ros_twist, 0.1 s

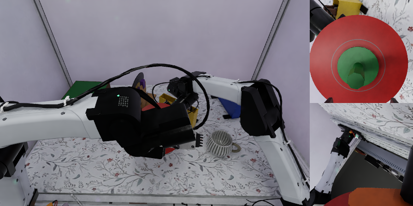R 264 7 166, -59 73 -36, -47 -67 -58, 20. L 152 4 267, 68 -17 -71, -71 8 -70, 55. Camera -166 -6 654, 76 3 -65, 3 -100 -2

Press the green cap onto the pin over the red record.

right_twist: {linear: {x: 0.000, y: 0.000, z: 0.000}, angular: {x: 0.00, y: 0.00, z: 0.00}}
right_gripper: {position: 0.000}
left_twist: {linear: {x: 0.001, y: -0.001, z: 0.005}, angular: {x: -0.04, y: -0.01, z: 0.04}}
left_gripper: {position: 0.056}
